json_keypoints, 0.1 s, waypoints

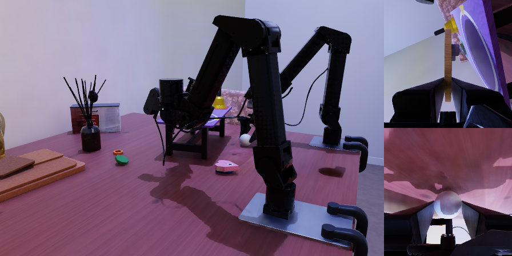R 257 -109 25, 19 67 -72, -96 29 2, 43. L 363 118 183, 35 -93 -2, 35 16 -92, 10. Camera -182 944 362, 52 -81 -25, -84 -54 0
{"right": {"points": [234.3, -189.5, 111.7, 287.3, -118.6, 24.6, 226.6, -100.0, 25.9]}, "left": {"points": [320.0, 230.3, 185.5, 367.8, 120.4, 168.9, 357.3, 115.8, 196.6]}}

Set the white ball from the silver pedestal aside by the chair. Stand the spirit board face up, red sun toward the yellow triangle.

{"right": {"points": [236.2, -188.1, 110.1, 269.8, -110.1, 24.7, 250.6, -104.3, 24.8]}, "left": {"points": [323.7, 224.1, 174.9, 366.3, 112.0, 164.4, 365.0, 111.4, 184.3]}}
